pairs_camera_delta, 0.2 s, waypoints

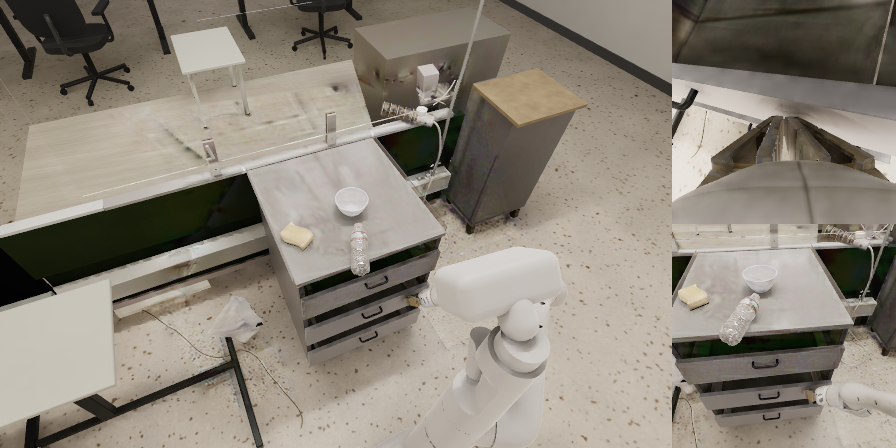R 312 341 1721, -66 24 72, 68 -24 70, 0. Camera 1138, 0 -65 -76

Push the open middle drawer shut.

position x=+0 y=-2 z=+3 rotation rx=-0.1 ry=+0.1 rz=+0.2
